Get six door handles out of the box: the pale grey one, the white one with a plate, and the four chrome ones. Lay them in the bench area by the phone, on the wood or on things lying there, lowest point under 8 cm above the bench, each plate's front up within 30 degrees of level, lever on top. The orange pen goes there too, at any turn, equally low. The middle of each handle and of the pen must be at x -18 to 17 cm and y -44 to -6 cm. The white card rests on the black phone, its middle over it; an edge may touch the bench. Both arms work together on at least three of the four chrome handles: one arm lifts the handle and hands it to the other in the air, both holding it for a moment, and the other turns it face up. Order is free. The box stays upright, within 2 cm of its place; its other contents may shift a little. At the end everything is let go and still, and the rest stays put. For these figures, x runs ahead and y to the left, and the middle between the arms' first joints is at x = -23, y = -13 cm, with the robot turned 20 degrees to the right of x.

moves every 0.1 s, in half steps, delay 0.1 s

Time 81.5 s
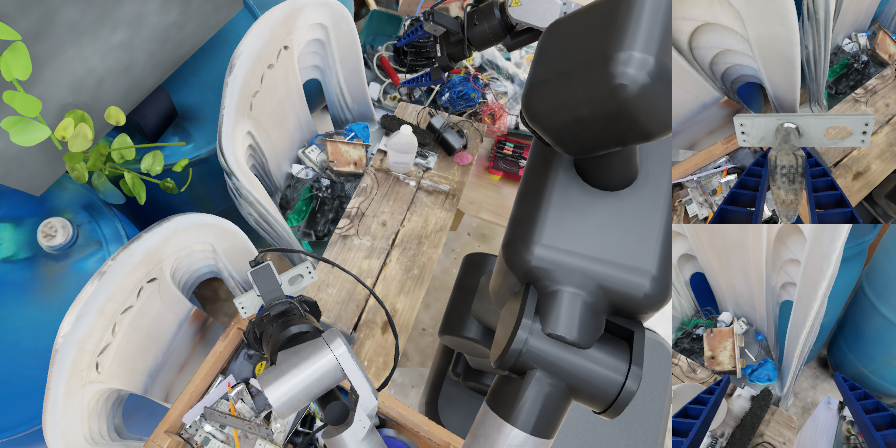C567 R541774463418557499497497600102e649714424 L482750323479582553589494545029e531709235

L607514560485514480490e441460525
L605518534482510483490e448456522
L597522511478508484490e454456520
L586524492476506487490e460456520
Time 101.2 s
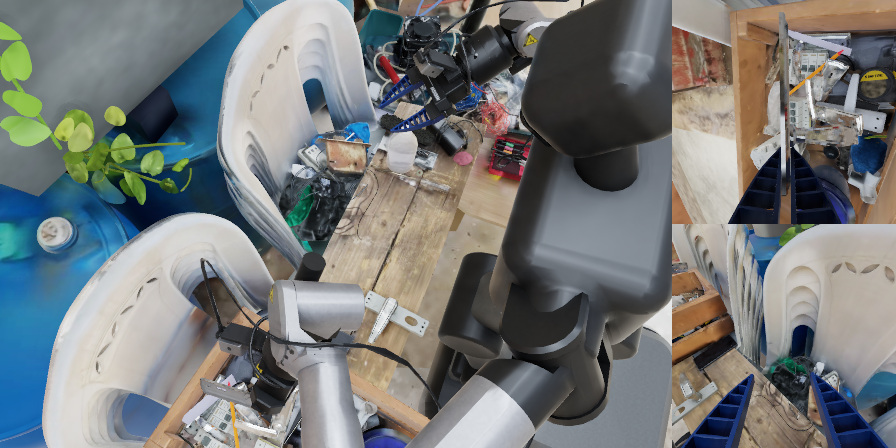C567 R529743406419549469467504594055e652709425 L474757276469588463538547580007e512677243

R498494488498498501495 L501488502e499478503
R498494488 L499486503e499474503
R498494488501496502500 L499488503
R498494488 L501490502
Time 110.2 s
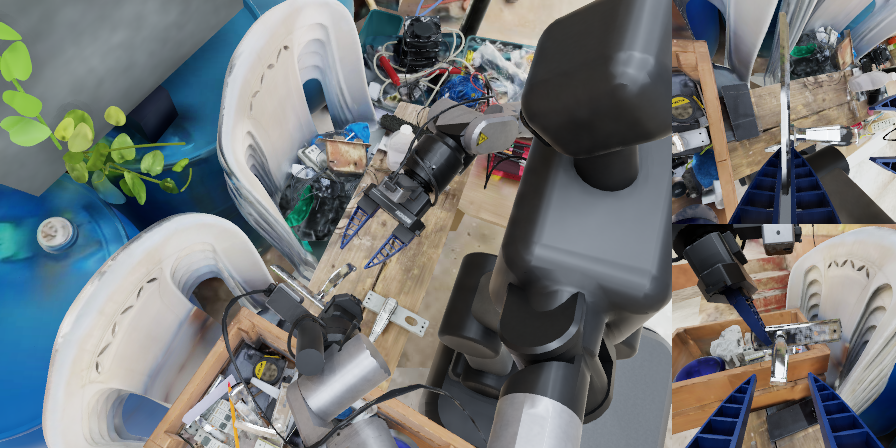C567 R510742334434526429428506569051e616739408 L501747316496583556557456569007e533657227

R483506476
R485508480
R480508479
R481504477
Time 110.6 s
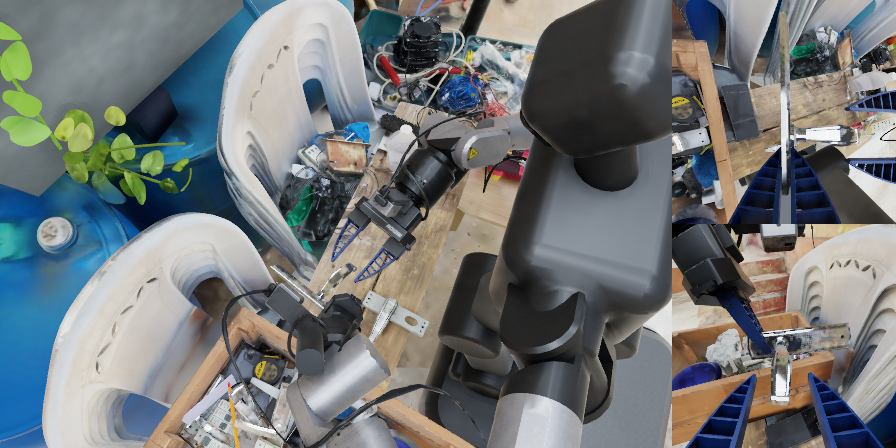C567 R506743329434525429428506569051e613740405 L501747316496583556557456569007e533657227

R489502487499500503500e486498509
R490502491e486496515
R491508492
R490504491
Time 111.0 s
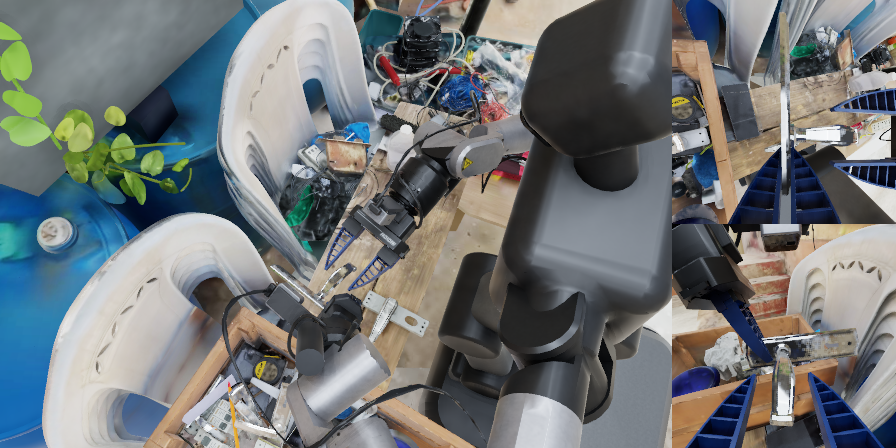C567 R504744326434524429428506569051e610741404 L501747316496583556557456569007e533657227

R491502492
R492500494
R492502496e487496513
R492502494e486496515
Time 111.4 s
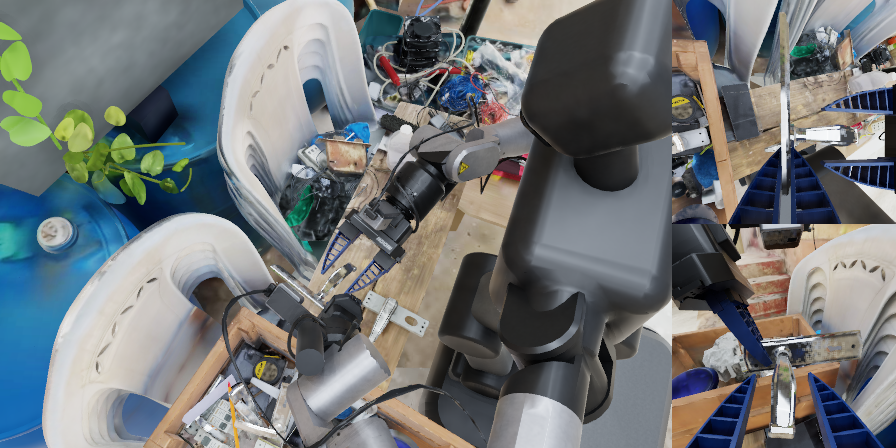C567 R502744324433523429428506569050e608741403 L501747316496583556557456569007e533657227

R494504494
R494502496
R497500499500502500460
R498500501500502500460
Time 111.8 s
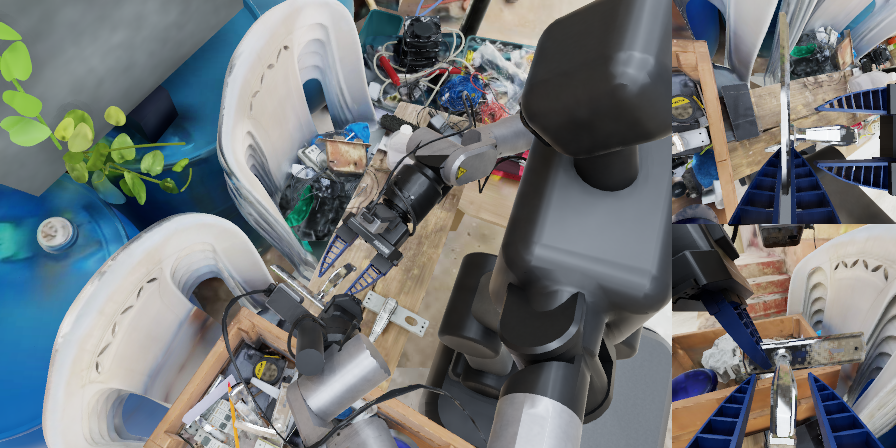C567 R501745324433524429428505570037e606740405 L501747316496583556557456569007e533657227

R500498500498500501463e497498510
R500498500498500501480e497496510
R500498500500500500480
R502498499500500500480
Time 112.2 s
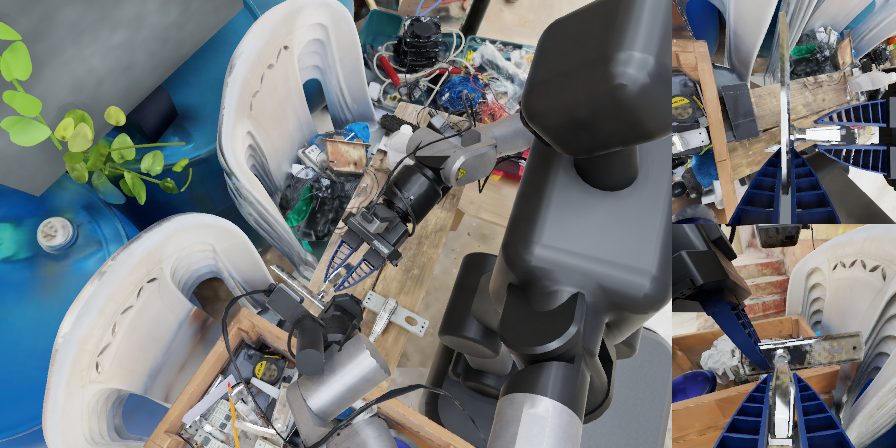C567 R501745324433524429429506570020e606740405 L501747316496583556557456569007e533657227

hold
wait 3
L500500500500500500522
L500500500500500500522
L500500500500500500517
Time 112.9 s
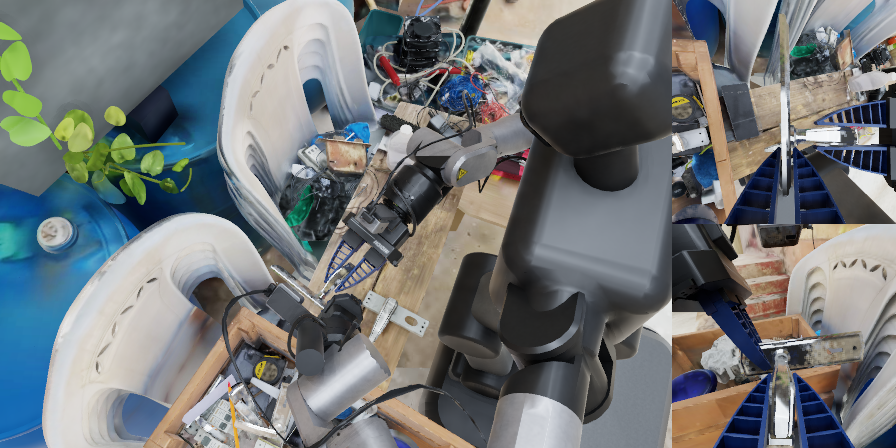C567 R502745323433524429428506570020e606740405 L501747316496583556557456569026e533657227

hold
hold
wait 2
L500490494
L502480487
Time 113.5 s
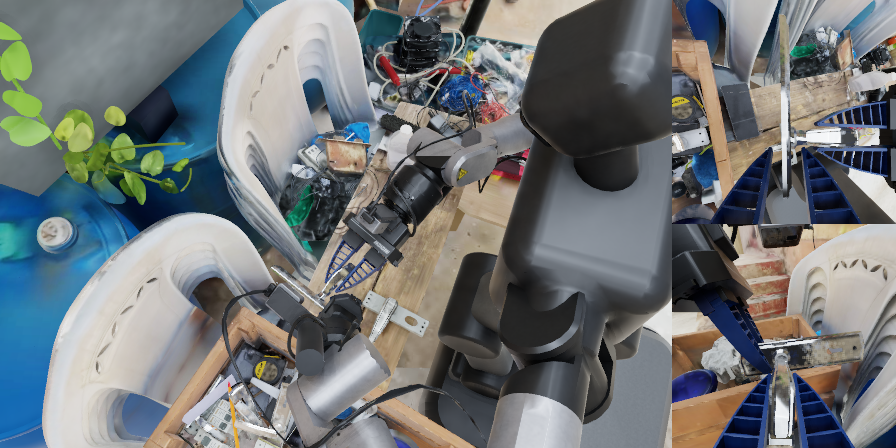C567 R502745323433524429428506570020e606740405 L501746315497583556557456569028e534656227

L499470479
L500466477
L500464477
L500464477
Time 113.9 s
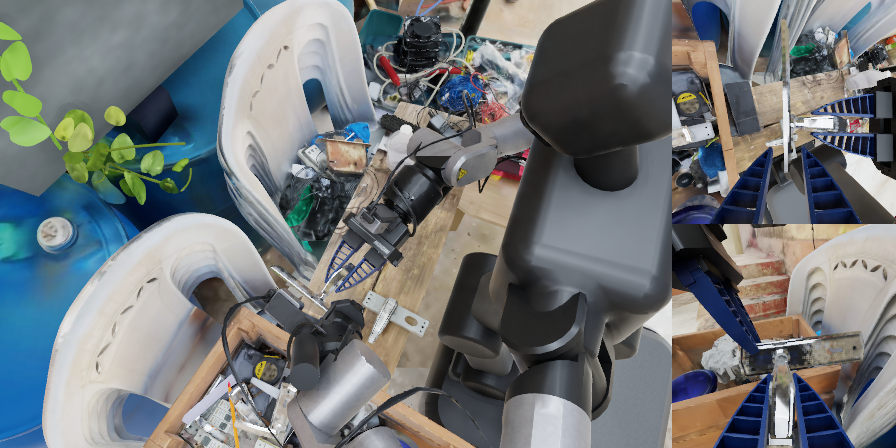C567 R502745323433524429428506570020e606740405 L501740311497583556557456569028e539652226

L499468479498500501520
L498472482498500501520
L500478487501500502521
L499484492501498502512
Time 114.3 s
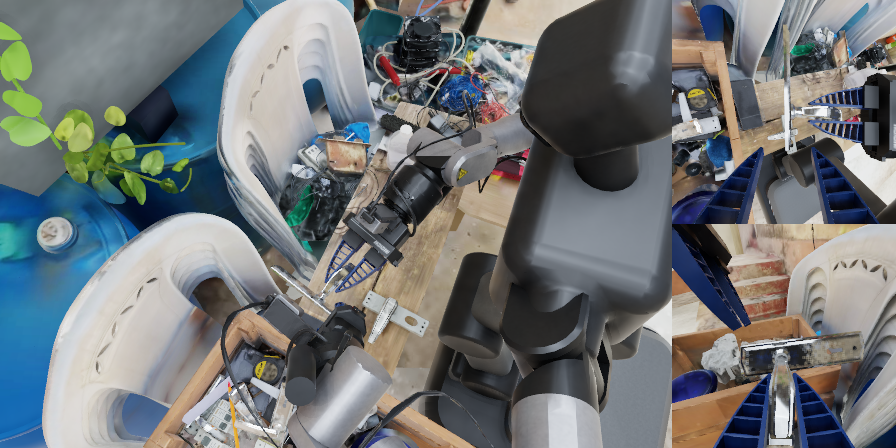C567 R502745324433524429428506570020e606740405 L501734307496583556557456569052e544649225

L501494496500500500506
hold
hold
hold
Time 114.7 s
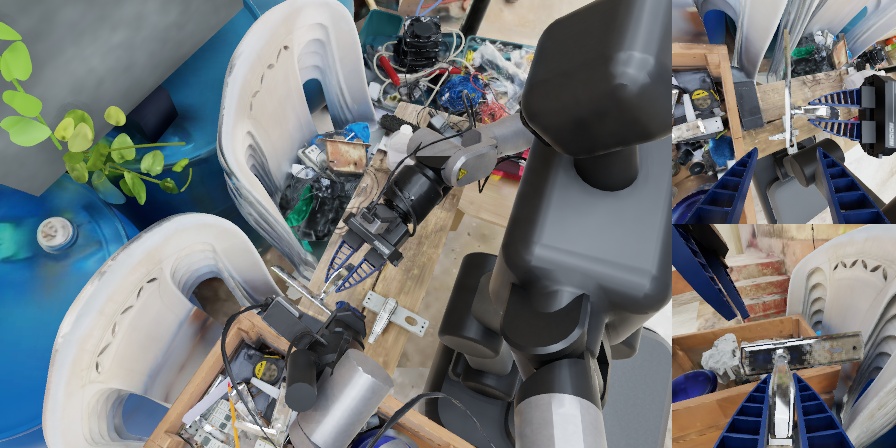C567 R502745324433524429428506570020e606740406 L501733306496583556557457569058e545648225

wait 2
R506514504504498499490e503498508
R525550519514496493490e509492526
R553598539528492482490e519482550
R583638564542488473490e527472571
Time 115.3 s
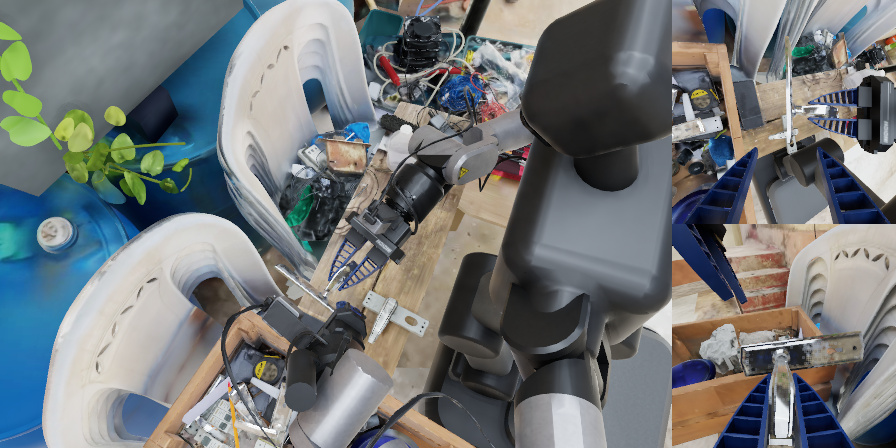C567 R507755328437534430427503568020e609738412 L501733307496583556557456569058e545648225

R607658597550488466490e534458586
R629666629555488462490e538444593
R646658659560488458490e539432595
R653638682562490458490e535422590
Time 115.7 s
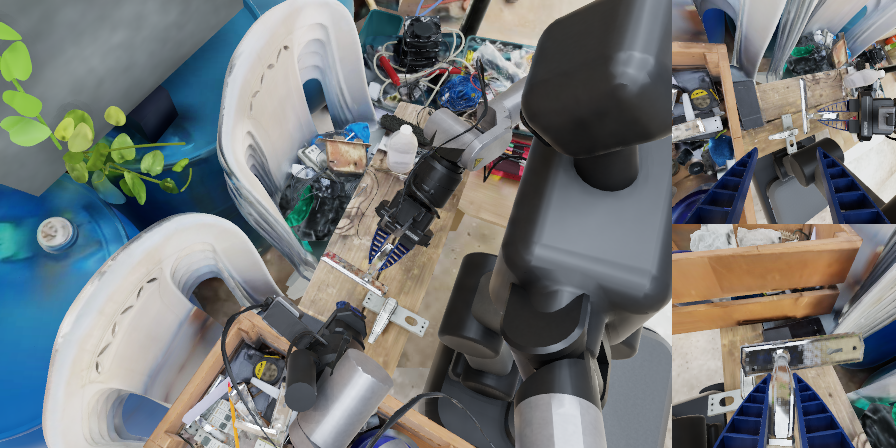C567 R531787353456573447422498562020e615728428 L501733307496583556557456569058e545648225

R652606691559492461490e532416580
R644576685553494463490e529416566
R625548667546496467490e522426552
R595524630536498477490e515440537
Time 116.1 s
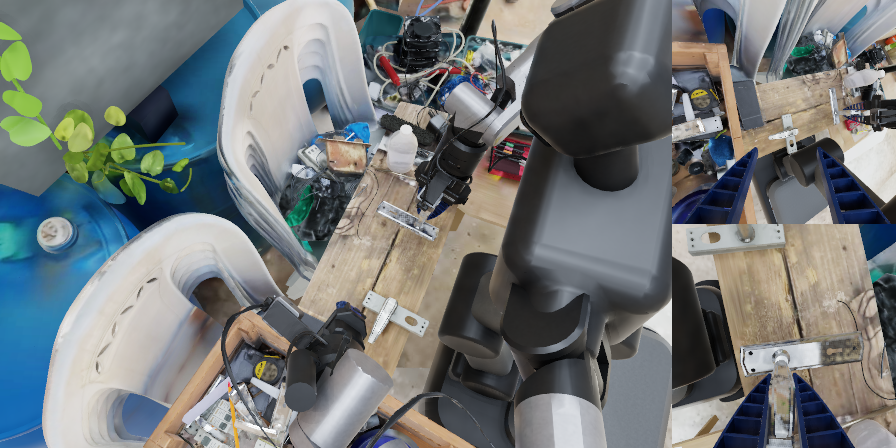C567 R559804390480596478418496557020e621713441 L501733307496583556557456569058e545648225

R559510579523498486490e509462520
R527504529508498493490e503486508
R508502506
R504502501
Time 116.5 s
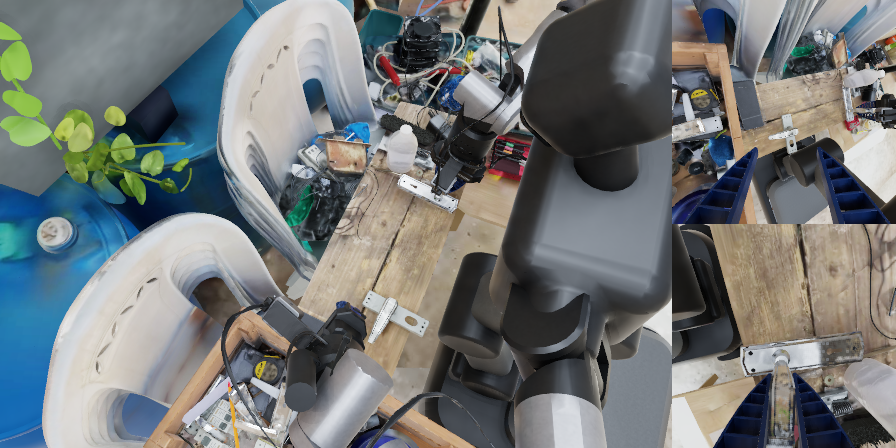C567 R566805400486598487418495556020e622707445 L501733307496583556557456569058e545648225

R504500501
R504500501
R504502501
R503502503
R503502503
R503502503
R503502501
R503502501
R503502503
R503502501
hold
R503502501
R503502501
R503502501
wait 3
L499506496498504501500e494502500
L492522490492518507500e480512503
L482546479484536516500e461524505
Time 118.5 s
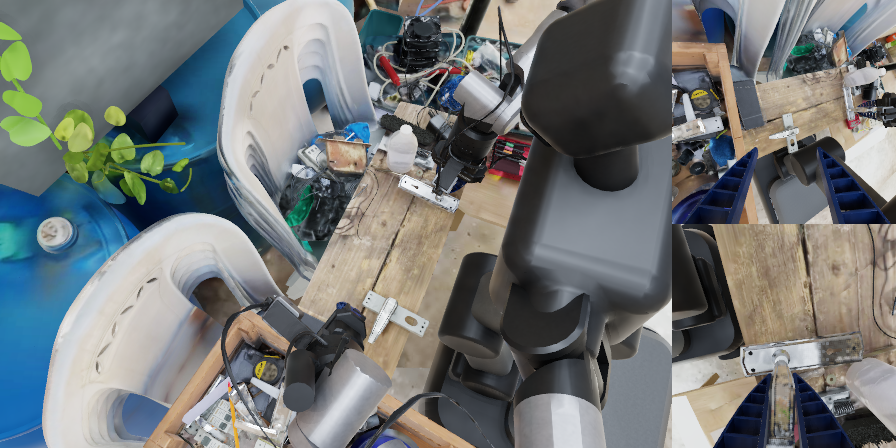C567 R567805400486598487417496556020e622707445 L500735305497584554562459567058e542650225

L473566469477552520500e444538511
L465584459472564522500e434550516
L456594458469572526500e427558523
L452600453466576524500e429566528
